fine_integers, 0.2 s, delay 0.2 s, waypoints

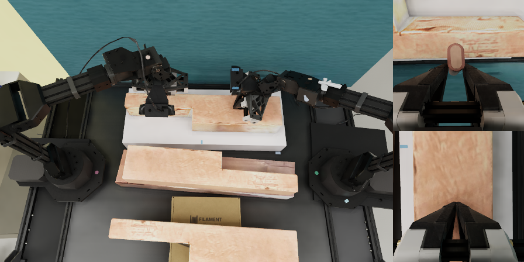R 194 -87 154, 3 50 -87, 100 -2 3, 0. L 203 140 215, 10 4 -99, -2 100 4, 18. Camera -182 29 915, 35 1 -94, 2 -100 0
19385,-8723,15419,-19477,-19286,-5500,0,20346,14042,21513,-210,30403,647,1792

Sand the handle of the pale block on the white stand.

19192,-8929,13818,-19588,-19457,-4846,0,20144,23039,22513,-237,30587,206,0
